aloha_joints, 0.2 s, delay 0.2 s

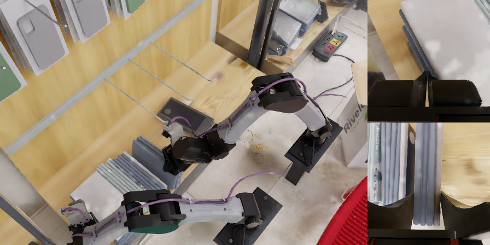R joints 57 126 69 10 29 49, 321 199 104, 73 24 -64, 6 -96 -28, 46. L joints 54 152 109 -43 62 74, 383 500 64, 73 -49 -48, -45 -87 19, 0. Camera -104 596 1274, 36 -40 -84, -75 -67 0
[0.950, 2.657, 1.898, -0.747, 1.075, 1.284, 0.00, 0.997, 2.203, 1.199, 0.183, 0.513, 0.855, 0.52]

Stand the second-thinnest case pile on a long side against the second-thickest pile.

[0.950, 2.657, 1.898, -0.747, 1.075, 1.284, 0.00, 0.978, 2.237, 1.227, 0.199, 0.489, 0.837, 0.30]
